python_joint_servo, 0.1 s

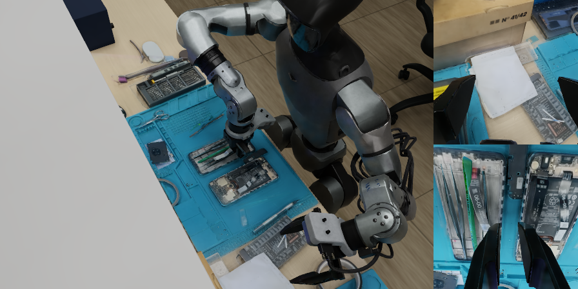R joints -102 -38 99 -32 -13 8 68, 161 -21 46, 0 0 -100, -11 99 0, 16. L joints -5 49 53 -42 1 85 -83, 222 282 158, 75 -30 -59, -36 -93 3, 82. Camera 459 465 857, -26 -53 -81, -89 45 0
right.servo_j([-1.781, -0.656, 1.725, -0.559, -0.220, 0.132, 1.182])
right.gripper.move(0.016)
left.servo_j([-0.088, 0.850, 0.929, -0.734, 0.020, 1.478, -1.443])
left.gripper.move(0.082)

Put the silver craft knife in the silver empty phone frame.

right.servo_j([-1.819, -0.289, 1.632, -0.334, -0.122, 0.244, 1.259])
right.gripper.move(0.025)
